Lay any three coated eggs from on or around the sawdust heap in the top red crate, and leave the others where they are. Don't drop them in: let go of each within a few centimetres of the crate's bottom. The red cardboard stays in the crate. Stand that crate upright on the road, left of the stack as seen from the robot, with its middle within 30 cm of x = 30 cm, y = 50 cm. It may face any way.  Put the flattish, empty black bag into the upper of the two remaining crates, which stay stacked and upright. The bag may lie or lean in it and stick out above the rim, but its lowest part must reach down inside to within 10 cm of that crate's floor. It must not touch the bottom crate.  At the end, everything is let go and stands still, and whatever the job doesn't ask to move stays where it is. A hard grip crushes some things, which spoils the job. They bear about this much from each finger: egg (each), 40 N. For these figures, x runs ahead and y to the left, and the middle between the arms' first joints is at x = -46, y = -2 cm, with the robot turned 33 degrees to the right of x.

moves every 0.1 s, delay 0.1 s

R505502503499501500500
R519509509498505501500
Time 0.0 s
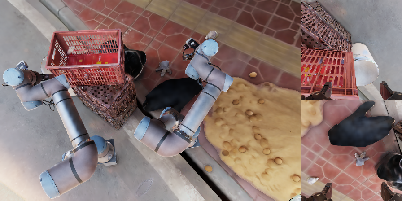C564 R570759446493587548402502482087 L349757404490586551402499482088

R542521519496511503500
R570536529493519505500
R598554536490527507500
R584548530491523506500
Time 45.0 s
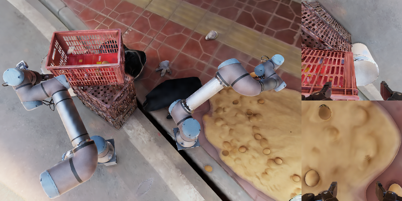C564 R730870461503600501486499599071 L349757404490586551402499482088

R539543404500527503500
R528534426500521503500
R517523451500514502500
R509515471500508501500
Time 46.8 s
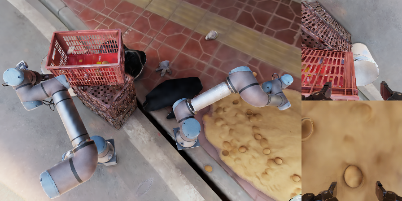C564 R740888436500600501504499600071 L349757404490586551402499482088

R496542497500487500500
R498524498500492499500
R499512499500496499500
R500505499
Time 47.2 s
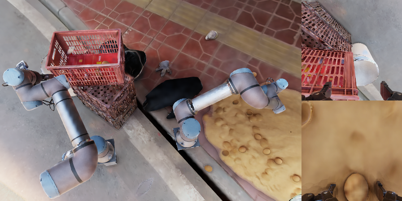C564 R739898435500600501493499600071 L349757404490586551402499482088

hold
hold
hold
hold
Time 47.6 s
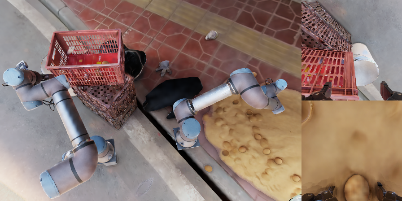C564 R739899435500600501492499600071 L349757404490586551402499482088

R500499500500500500460
R500498500500500500460
R500498500500500500460
hold
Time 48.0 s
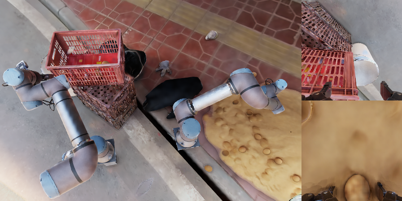C564 R739899435500600501492499600061 L349757404490586551402499482088

R500498500500500500460
R500499500500500500460
R500493501500500500460
R501487501500500500460
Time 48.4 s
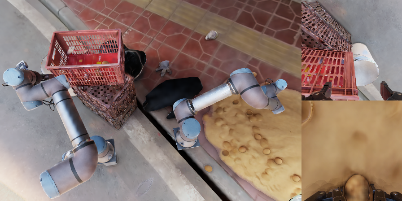C564 R739899435500600501492499600045 L349757404490586551402499482088

R501482501500500500460
R501478501
R501476501
R501475500
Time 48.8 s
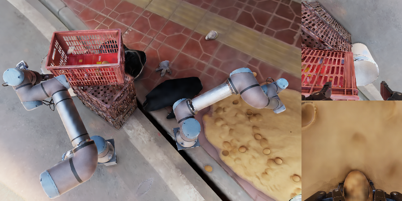C564 R739894435500600500492500600045 L349757404490586551402499482088

R501477500
R500483500
R500489500
R500495500
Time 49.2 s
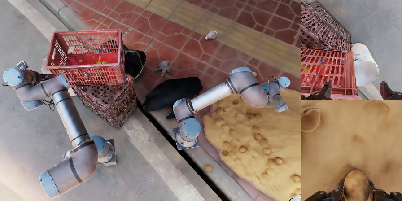C564 R739889435500600501492499600045 L349757404490586551402499482088

R500498500
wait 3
R499498505
R495492518500497499490
R487483539500492499490
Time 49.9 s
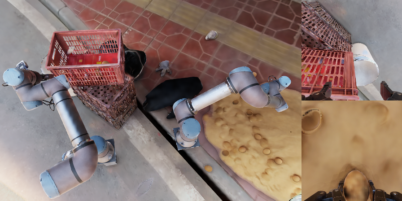C564 R739889435500600501492499600045 L349757404490586551402499482088

R477471566500486497490
R463457593500479496490
R446444620501473495490
R453453599501478496490
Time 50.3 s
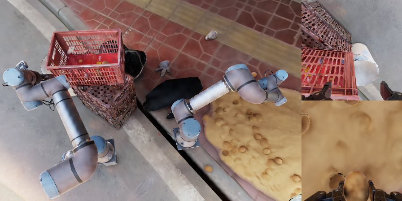C564 R732881452502600501479500598045 L349757404490586551402499482088

R436444616501473495490
R450458585501480496490
R428445607501474495490
R442457582501480496490
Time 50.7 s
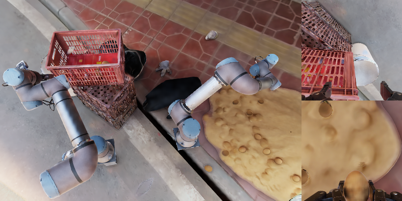C564 R718869476506600503460500592045 L349757404490586551402499482088

R413442607501473495490
R430454582501479496490
R396437606502471495490
R417450581502477496490
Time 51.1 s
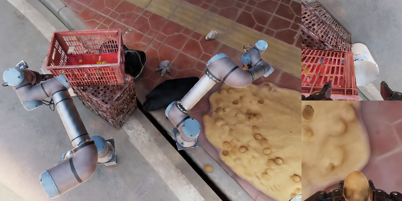C564 R699857498508600505443501582045 L349757404490586551402499482088

R379433601503469495490
R403447577502476496490
R426460556502482497490
R391445570502475495490
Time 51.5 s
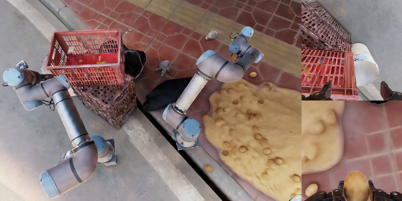C564 R673843518510599509426501568045 L349757404490586551402499482088

R413456553502480496490
R360433572503469495490
R385446556503475496490
R411459541502481497490
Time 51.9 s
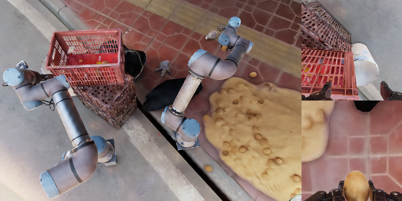C564 R647831532512598513414503552045 L349757404490586551402499482088

R371442546503474496490
R398454534503479496490
R340430540504468495490
R371444529503474496490
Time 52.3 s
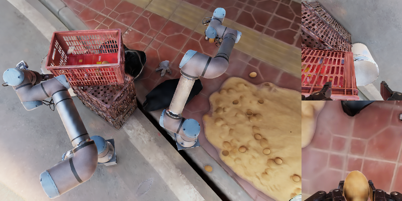C564 R620819540511598518406505535045 L349757404490586551402499482088

R401457520503480497490
R362441516504473496490
R391454510503479497490
R335431503505469496490
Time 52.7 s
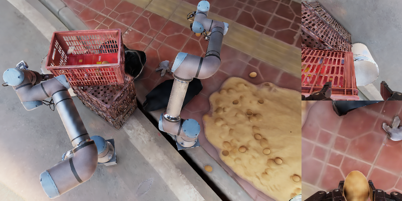C564 R590806545510597523401507514045 L349757404490586551402499482088

R368444499504475496490
R399458497503481497490
R365443484504474497490
R395456485503479497490
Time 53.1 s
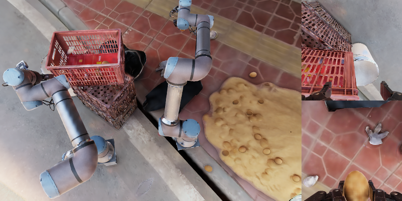C564 R559793543508596528401509495045 L349757404490586551402499482088

R346434466505470497490
R378447470504476497490
R408460475504482498490
R380447457505475497490
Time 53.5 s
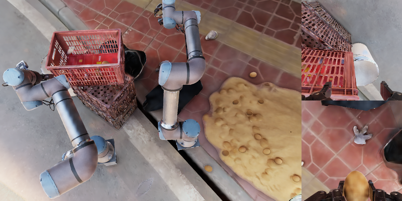C564 R528780536503595532404512474045 L349757404490586551402499482088

R407459465504481498490
R369441439505472497490
R397453449504478498490
R373440425506471498490
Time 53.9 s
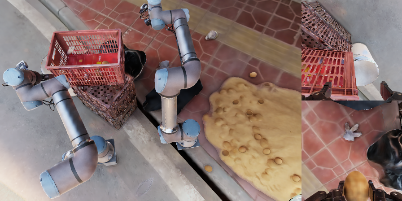C564 R503768524499593536411515457045 L349757404490586551402499482088

R404453440505478498490
R387443419506472498490
R415456436504479499490
R403448417505475498490
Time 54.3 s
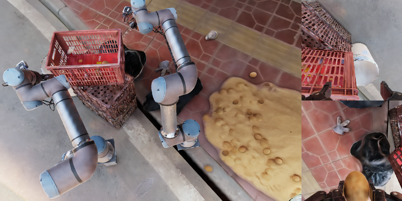C564 R478756507492592539422519440045 L349757404490586551402499482088

R428461435504481499490
R420454418505477499490
R419451407506475499490
R436461424505480499490
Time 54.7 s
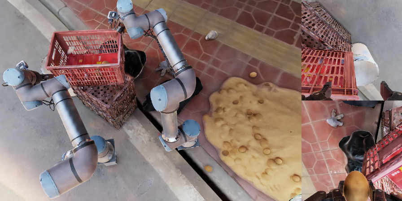C564 R459745488486590540434522428045 L349757404490586551402499482088

R438460419505480499490
R447463424504481499490
R454467430504483500490
R465473443503486500490
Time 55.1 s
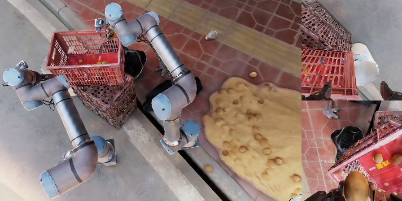C564 R446736468479589541447525419045 L349757404490586551402499482088

R477482462502491500490
R486489477501494500490
R492494488
R496497494
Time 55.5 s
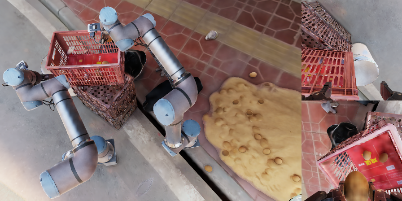C564 R441732459476588541453527416045 L349757404490586551402499482088

R498498497
R498499498
hold
hold
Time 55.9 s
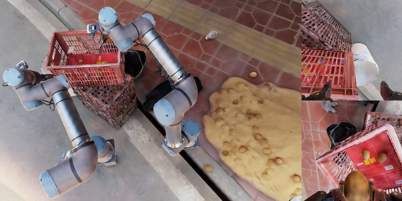C564 R440731458476588541454527415045 L349757404490586551402499482088

hold
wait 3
R494526506495503498490
R481588514484510493490
R470669517470520486490
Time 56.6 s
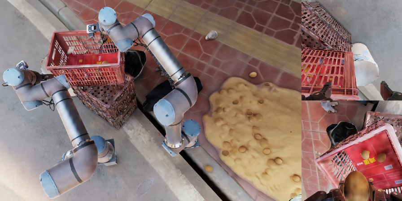C564 R439734458477589539453525415045 L349757404490586551402499482088

R473657514472518487490
R481625509478515489490
R484657499473519484490
R490620497480515487490
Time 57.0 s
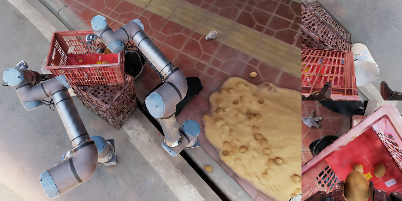C564 R433770462492597521443513419045 L349757404490586551402499482088

R493655488475519482490
R497619488481515486490
R500611486483514486490
R501576489488510490490
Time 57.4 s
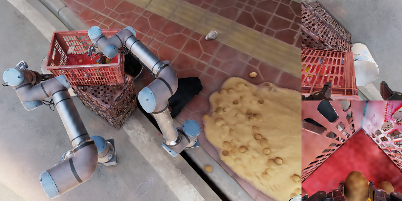C564 R431802460507600503434507425045 L349757404490586551402499482088

R501549492492506493490
R501528495496503496490
R501515497498502498490
R501508498
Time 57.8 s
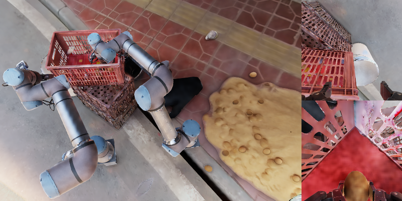C564 R431813458513599497430507428045 L349757404490586551402499482088

R501505499
R500503500
hold
hold
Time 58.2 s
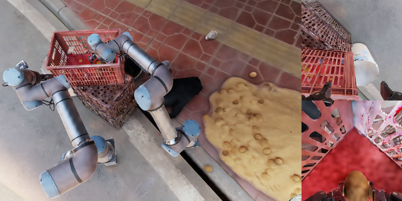C564 R431815458513599496430507429045 L349757404490586551402499482088

hold
hold
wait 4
R500498500500500500526
R500498500500500500526
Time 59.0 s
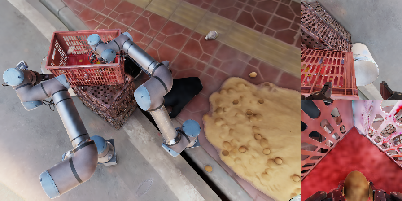C564 R431815458513599497430507429045 L349757404490586551402499482088

R500498499500500500526
R501499499500500500526
R500500499500500500525
R500500500500500500511
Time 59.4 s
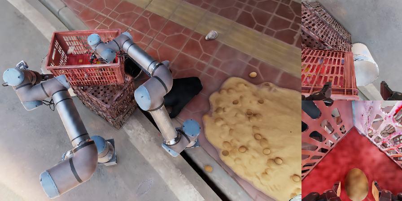C564 R431814458513599497430507429071 L349757404490586551402499482088

R500500500
R501500500
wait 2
R501490501500498501500
R502463503502494503500
R505423504504489505500
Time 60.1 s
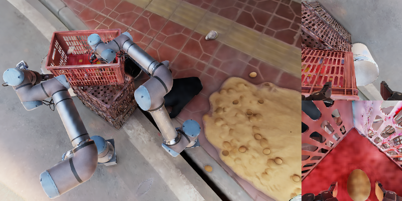C564 R431813458513599497431507428071 L349757404490586551402499482088

R512376502508482508500
R511390500507484507500
R522357493510479508500
R519391492508484506500
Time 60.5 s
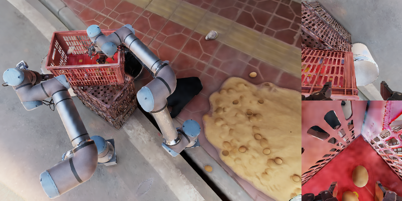C564 R433788458507600503440507420071 L349757404490586551402499482088

R531358481511479507500
R526390483509484505500
R541358468512478506500
R534391473509483505500
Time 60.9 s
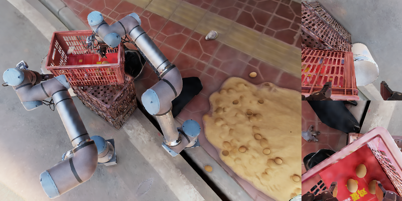C564 R440757455500599512453510412071 L349757404490586551402499482088

R550364456513478505500
R540396464510483504500
R555376446513479504500
R544406457510484503500
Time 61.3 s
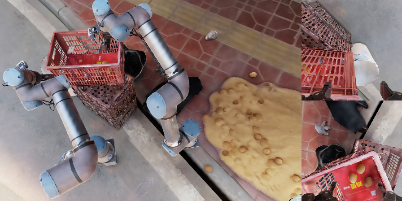C564 R451728446493598520467517407071 L349757404490586551402499482088

R556394442513481503500
R544421455510486502500
R551416445511484502500
R552421443511485501500
